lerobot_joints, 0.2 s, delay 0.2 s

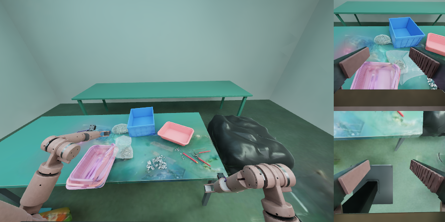R joints -99 116 80 -140 -26 111 3, 324 -230 148, 30 0 -95, 0 -100 0, 81. L joints -96 -93 101 -132 16 84 -22, 603 427 287, 82 0 -58, 0 -100 0, 81. Torso joints 137. Base. Camera 51 0 786, 85 2 -53, 1 -100 -2
{"right_j1.pos": -99.2, "right_j2.pos": 116.5, "right_j3.pos": 79.7, "right_j4.pos": -139.8, "right_j5.pos": -25.6, "right_j6.pos": 111.0, "right_j7.pos": 2.8, "right_grip.pos": 99, "left_j1.pos": -95.9, "left_j2.pos": -93.4, "left_j3.pos": 100.6, "left_j4.pos": -131.6, "left_j5.pos": 16.4, "left_j6.pos": 84.1, "left_j7.pos": -21.6, "left_grip.pos": 100, "t1.pos": 137.2, "forward.pos": 0.0, "left.pos": 0.0, "turn_left.pos": 0.0}

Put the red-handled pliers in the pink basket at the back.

{"right_j1.pos": -99.2, "right_j2.pos": 116.5, "right_j3.pos": 79.8, "right_j4.pos": -139.8, "right_j5.pos": -25.6, "right_j6.pos": 111.0, "right_j7.pos": 2.8, "right_grip.pos": 99, "left_j1.pos": -95.9, "left_j2.pos": -93.4, "left_j3.pos": 100.6, "left_j4.pos": -131.6, "left_j5.pos": 16.4, "left_j6.pos": 84.1, "left_j7.pos": -21.6, "left_grip.pos": 100, "t1.pos": 137.2, "forward.pos": 20.0, "left.pos": 0.9, "turn_left.pos": 0.0}
